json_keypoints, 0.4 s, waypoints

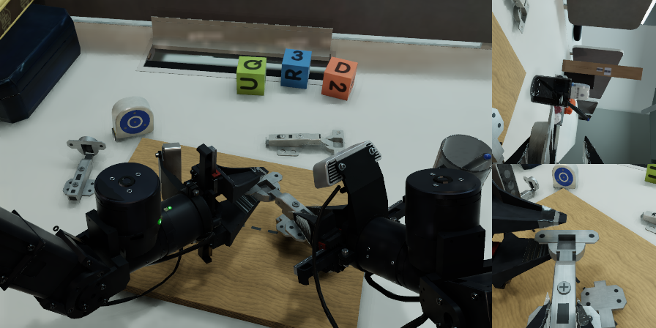R 351 -91 125, 59 70 -41, 71 -69 -15, 16. L 396 -26 122, 70 -70 -14, 14 -5 99, 32. Camera -29 -67 613, 68 9 -73, 13 -99 0
{"right": {"points": [279.7, -174.2, 174.3, 337.8, -78.4, 127.7, 363.2, -103.2, 122.4]}, "left": {"points": [311.4, 57.4, 138.5, 399.4, -27.7, 147.6, 392.2, -24.9, 96.5]}}

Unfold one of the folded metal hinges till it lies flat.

{"right": {"points": [280.1, -174.6, 174.2, 343.4, -83.9, 126.6, 357.6, -97.6, 123.5]}, "left": {"points": [305.7, 63.3, 144.0, 393.0, -22.8, 151.9, 385.2, -19.4, 100.2]}}
